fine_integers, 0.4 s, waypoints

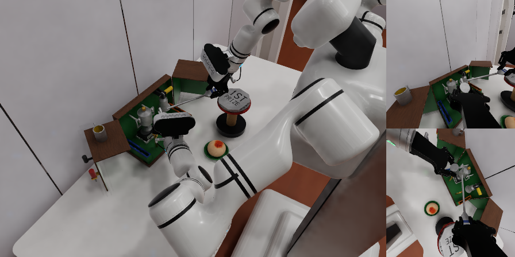R 336 -67 197, 38 -2 -92, 81 -48 34, 24. L 409 105 176, 71 -62 -34, -69 -71 -14, 32. Camera 6 583 849, 34 -56 -76, -85 -53 0
33613,-6682,19689,24883,14650,4760,2376,40935,10485,17641,21243,-9803,15751,3163

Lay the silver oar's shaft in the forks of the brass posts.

33590,-6673,19661,24904,14619,4753,1581,37894,4713,17753,21201,-9904,15443,2090
